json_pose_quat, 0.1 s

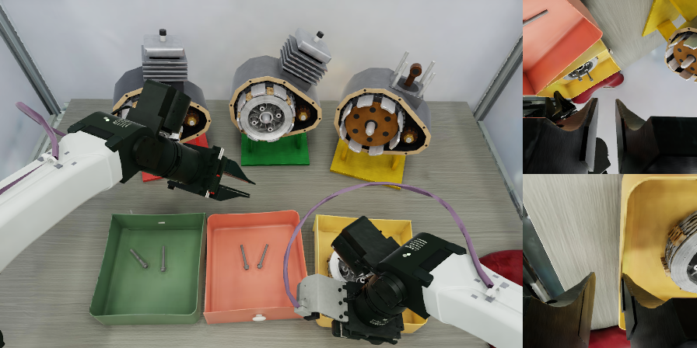R 173 -185 57, -3 15 -99, 100 -7 -4, 24. L 371 40 187, 29 -55 -78, 81 -29 50, 18. Camera 4 0 709, 60 1 -80, 2 -100 0
{"right": {"position": [0.173, -0.185, 0.057], "rotation": [0.062, -0.731, -0.678, -0.040], "gripper": 0.024}, "left": {"position": [0.371, 0.040, 0.187], "rotation": [0.330, 0.803, 0.497, -0.026], "gripper": 0.018}}

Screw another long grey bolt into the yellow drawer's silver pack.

{"right": {"position": [0.183, -0.178, 0.059], "rotation": [0.058, -0.729, -0.679, -0.067]}, "left": {"rotation": [0.329, 0.803, 0.497, -0.026]}}
